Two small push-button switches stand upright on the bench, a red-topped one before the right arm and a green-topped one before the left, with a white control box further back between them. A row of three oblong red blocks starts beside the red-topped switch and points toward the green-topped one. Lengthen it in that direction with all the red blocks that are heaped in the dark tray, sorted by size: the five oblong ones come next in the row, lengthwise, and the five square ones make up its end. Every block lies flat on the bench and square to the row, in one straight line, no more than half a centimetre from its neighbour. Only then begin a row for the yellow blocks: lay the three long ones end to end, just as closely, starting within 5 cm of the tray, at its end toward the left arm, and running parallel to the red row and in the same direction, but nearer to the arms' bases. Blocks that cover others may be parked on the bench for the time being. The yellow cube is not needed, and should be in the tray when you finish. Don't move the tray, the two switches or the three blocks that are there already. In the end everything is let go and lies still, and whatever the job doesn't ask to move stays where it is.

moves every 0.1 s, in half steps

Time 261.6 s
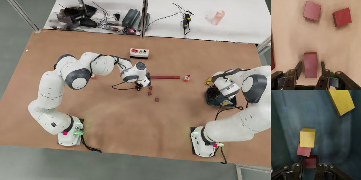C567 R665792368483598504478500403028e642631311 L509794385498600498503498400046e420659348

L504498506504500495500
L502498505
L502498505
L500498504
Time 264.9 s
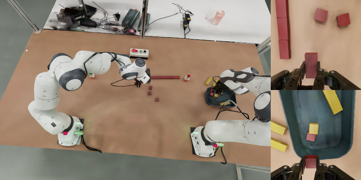C567 R663771370481598505478500402028e642626287 L507781390499600504505504400027e415652344

R334498506498494495490 L451480568493506497490
R315512508498492495490 L442504582491506496490
R311518513501492494490 L438520591491506496490
R313520518502492496490 L451536581491506496490
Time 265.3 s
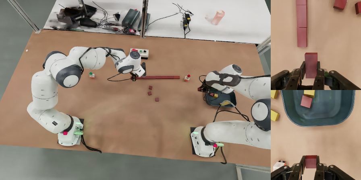C567 R635771372481598502484499401028e638626285 L497779403498600503504503400027e411651347

R317522520503494497490 L467552571491506496490
R320528522502494496490 L490566548493506495490
R323534525502494496490 L510574533494506493490
R320540532500494496490 L523566521494506493490
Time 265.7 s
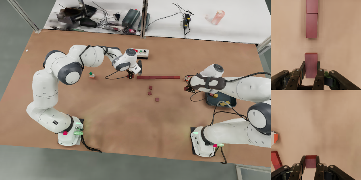C567 R607771373481598502490500401028e633626288 L491786409497600501505501400027e410654351

R315542539499494497490 L526556516496506494490
R311546542499494497490 L522534514498506495490
R308548545498494499490 L516518514499508493490
R308550545498494499490 L514510513501508494490
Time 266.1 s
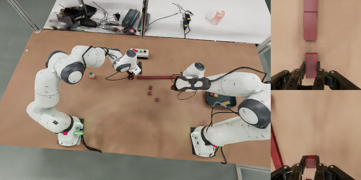C567 R579772376481598501495500400028e626628297 L492790409498600500504500400027e411657353

R308550545499494497490 L513508515501508494490
R309550547500494496490 L512510512500506496490
R307552546500494496490 L510510511500506496490
R312560544500494496490 L510510511500506496490
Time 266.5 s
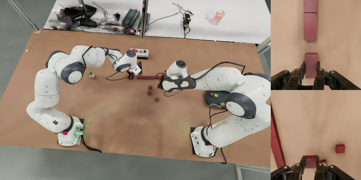C567 R551774381481598500499500400028e615633308 L492790409498600500504500400027e411657353

R316568541500494496490 L510510511500506496490
R347578535498496495490 L510510511500506496490
R373584531498496495490 L509510508
R414590532499498493490 L508508508
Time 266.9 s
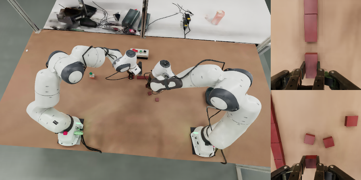C567 R528780384479598499502500400028e605641318 L493791410499600500501500400027e411657353

R442592532501500494490 L507506505
R469582526501500492490 L504502502
R485570520503500493490
R497550512503500493490 L502498496
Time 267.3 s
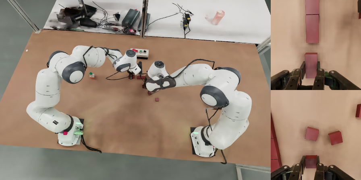C567 R523788386480598498502498400028e599648323 L493792411500600500501500400027e411658354

R502536505504500495490 L502496496
R502528505504500495490 L502496496
R502526505504500495490 L502496496
R502526505504500495490 L500498496
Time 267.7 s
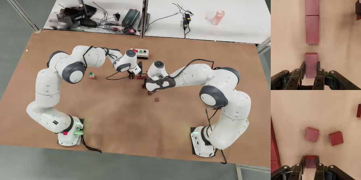C567 R523788386480598497502498400028e599648324 L493791411500600500501500400027e411658354

R502526505504500495490 L499498497
R502526505504500495490
R502526505504500495490
R502526505504502495490
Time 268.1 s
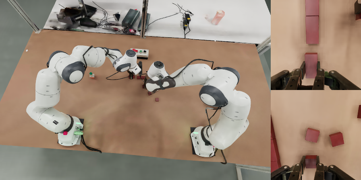C567 R523789386482598498502499400028e599648324 L493791411500600500501500400027e411658354

R500524504
R498518504
R497508503
R497500503
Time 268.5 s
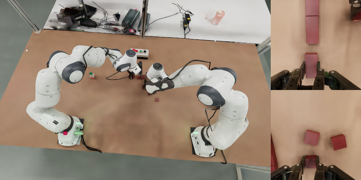C567 R523792386483599500502500400028e597650325 L493791411500600500501500400027e411658354

R498494504
R499494502
R502496501
R503498497
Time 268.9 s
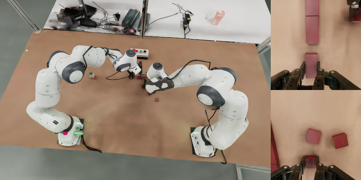C567 R523792387483598500501500400028e597650325 L493791411500600500501500400027e411658354

R503498497 L497500497
R503498497
R503498497
R503498497
R503498497
R503498497
R503498497
R503498497
R503498497
R503498497
R503498497
hold
R501498498500500500520 L504498500
R501496498500500500520 L509500500
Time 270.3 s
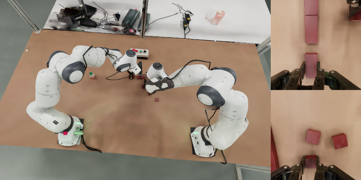C567 R523792386483599500501500400030e597650325 L493792410500600500501500400027e411658354

R504482495500500500520 L516502498
R508468492500500500515 L524504500
R519442491 L527506499
R533420490 L530508502
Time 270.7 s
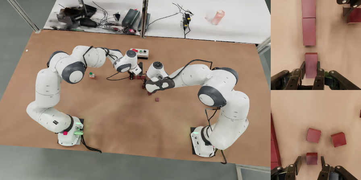C567 R523788387483599499501500400048e599648323 L495791409500600499500499400027e411658354

R574420485501504498500 L528508506
R613428482499508497500 L526510509
R654448474500512496500 L524510510
R680464468500512496500 L521512511
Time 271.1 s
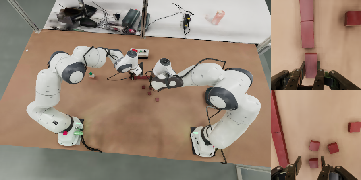C567 R538779387485599500496499400048e607640317 L496791409500600500500500400027e412658354

R692476462500514496500 L521514511
R690482459499514497500 L521514511
R685482461501518498500 L521514511
R679482465502518501500 L521512511
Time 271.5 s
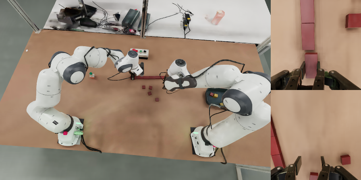C567 R567778382491600498488497401048e618633309 L497792409500600499501499400027e413659354

R676480468504520500500 L515510511
R673480469504520500500 L507506510
R672480471504520500500 L500500509
R673480473505520498500 L497498507
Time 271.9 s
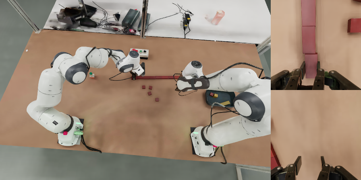C567 R594777378493600497476496403048e627629301 L499793409501600499501499400027e414662355

R677480475505518498500 L495496507
R679480476506516496500 L497498503
R676480477506516496500 L497498501
R676480477506516496500
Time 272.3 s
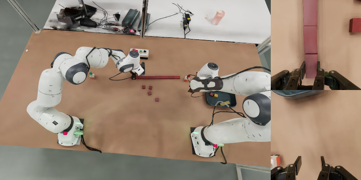C567 R622776375496600498465497407048e634627295 L499793410500600499501499400027e414662355

R674480476506514496500
R674480476506512496500 L497498501
R667480477503510497500 L497498501
R660480479503508497500 L497496501
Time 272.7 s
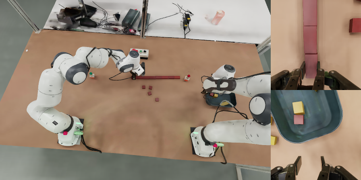C567 R649776371499600498456498410048e639626290 L499793410500600500501500400027e414662355

R634480484503506499500 L497496501
R611482490 L497496501
R584482498 L497498501
R567482506 L497498501
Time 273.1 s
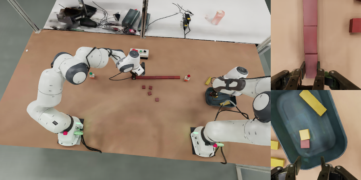C567 R666775367499600498453498412048e642626288 L499793410500600500501500400027e414662355

R550482511 L497498501
R538484512
R525488513
R517490512
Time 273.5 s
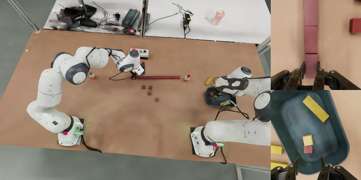C567 R670774367499600498453498412048e643626288 L499792410500600500502500400027e414661355

R514490513
R512490512
R512490512
R512490512
R512492512
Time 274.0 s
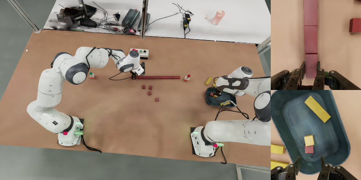C567 R671774368500600499454499411048e643626288 L499792410500600500501500400027e414661355

R508494508
R505496504
hold
hold
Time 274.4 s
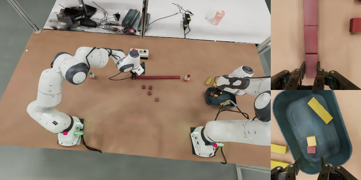C567 R672773369500600499455499411048e643626288 L499792410500600500501500400027e414661355

hold
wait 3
R496496494500480500500 L499500497500498500520
R495490491500458500500 L499500497500498500520
R496486489502438501500 L495484496500498500520
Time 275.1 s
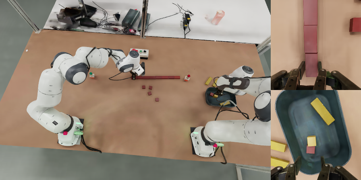C567 R672773368500600499466499406048e643626288 L499793410500600500502500400040e414661354

R495482491502426501500 L492468494500500500513
R492478492502420501500 L495446491
R490478493502416501500 L499428488
R486478496504416502500 L517430472
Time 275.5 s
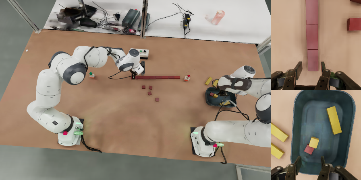C567 R673771367500600498506498400048e644626285 L498786411499600502501502400047e413658352

R488480497504414502500 L532436457
R488480497504414502500 L557460435
R486478496502414501500 L574480421495500498500
R487470494502438501500 L587500405495500498500
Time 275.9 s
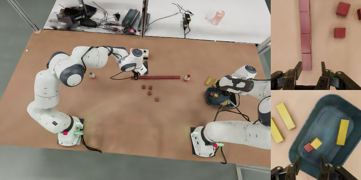C567 R673769366500600498548498412048e645626282 L505779403499600502501502400047e414655349

R488462493504462502500 L597512398
R493464497504482502500 L592526409
R497468503504492502500 L584538423
R497478503 L571552453
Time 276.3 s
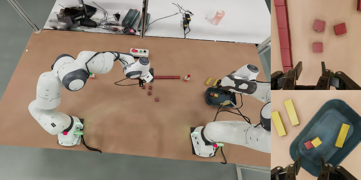C567 R673766365500600499557499418048e645626278 L515781388499600502500502400047e419656345

R496486505 L563562480
R497492503 L550558500
R497494503 L541550511
R497494503 L529534513
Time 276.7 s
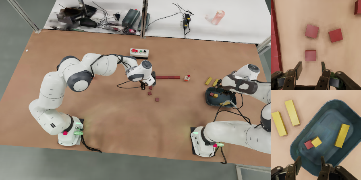C567 R674765366500600499557499418048e645626277 L518787385498600500501500400047e423660346

R497494503 L524518510
R496494505 L523508508
R494494504 L525506507
R495494502 L524506506
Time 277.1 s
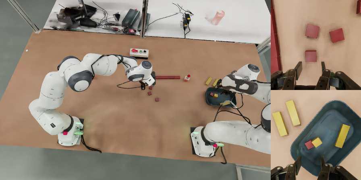C567 R673765366500600499558500418048e645626276 L518788385498600499501499400047e423661346

R496496500 L524506506
L524506506
L523506508
L521506507
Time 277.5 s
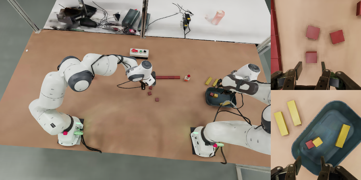C567 R673764366500600500558500419048e646626276 L519788386499600500501500400047e423661346

L517508505
L514510504
L508508501
L504506502
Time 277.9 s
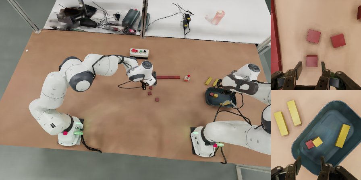C567 R673764366500600500558500419048e646626276 L521789386500600500501500400047e424662347

hold
hold
L497496501
L498496499
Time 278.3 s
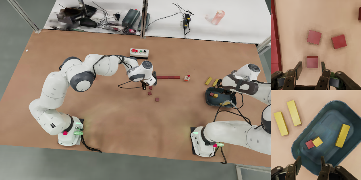C567 R673764366500600500558500418048e646626276 L521789386500600500501500400047e424663347

L496496498
L496496498
L496496498
L496496498
L496496498
L496496498
L496496498
L496496498
L496496498
L496498498
L496498498
L495500498
L495500498
L495500498
R502506505500522500500 L498508499
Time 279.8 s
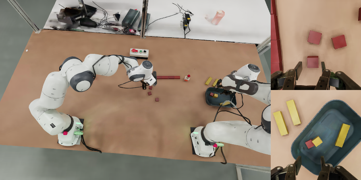C567 R673764366500600499557500418048e646626276 L521789387500600500501500400047e424663347

R504512511500542500500 L502514501
R503516512500564500500 L503524503
R503520514501576498500 L503534503
R503524512500582500500 L505538504
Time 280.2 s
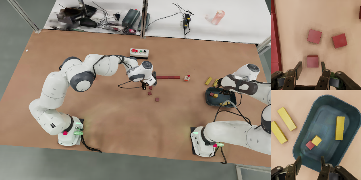C567 R672764367500600500530500404048e645626276 L520790387499600500501500400047e424663347

R504528511500586500500 L507538503
R507530510499588502500 L506528501
R507530510499588502500 L506518501
R504530511499588502500 L508512501
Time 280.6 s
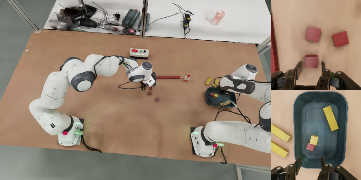C567 R672766367501600500486500401048e644626278 L519792386498600499501499400047e425664347

R504532511501588503500 L510512502
R501540513501564503500 L510510502
R500548515500540504500 L510510502
R500548515498520504500 L510510502
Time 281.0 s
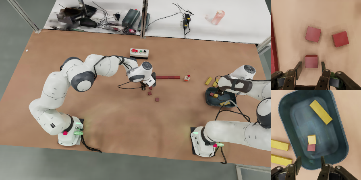C567 R672769368501600501458501409048e643626282 L519792386499600500501500400047e425664347

R503544514498512504500 L510510502
R502532510499508502500 L507510503
R499520506 L505510502
R499514506 L504510502
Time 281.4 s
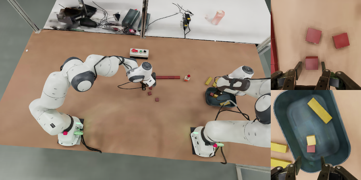C567 R671771368501600500455501411048e643626286 L520793386500600500501500400047e425664347

R499512506 L504506502
R500512504 L504502502
R500512504
R502512505 L504498502
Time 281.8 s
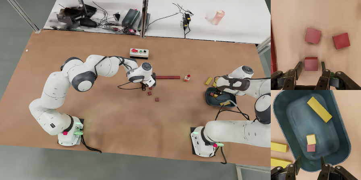C567 R671772369500600501454501411048e643626286 L520794386500600500501500400047e425665348

R503512503 L503498503
R504510502 L503498503
R504506502 L503498503
R504500502
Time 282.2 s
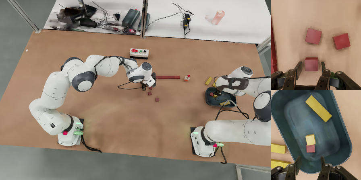C567 R671774369500600500453500412048e643626288 L520794386500600500501500400047e425665348

R503496503
R503494503
R502494505
R503496503
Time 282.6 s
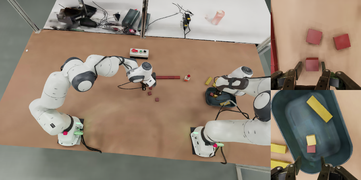C567 R671773369500600501454501411048e643626288 L521794387500600500501500400047e425665348

hold
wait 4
R501504498
R504510500
R506516501
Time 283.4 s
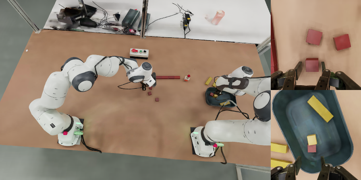C567 R671773369500600501454501411048e643626289 L521794387500600500501500400047e425665348

R508516501
R510520502502500496500
R510522502
R510522502506500496500
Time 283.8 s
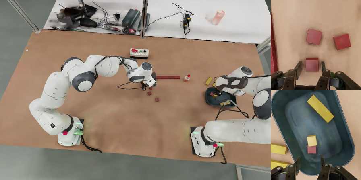C567 R672775370500600501454501411048e643626291 L521794387500600500501500400047e425665348

R507526499506500496500
R506526496506500496500
R503526493506500496500
R501526492508502497500
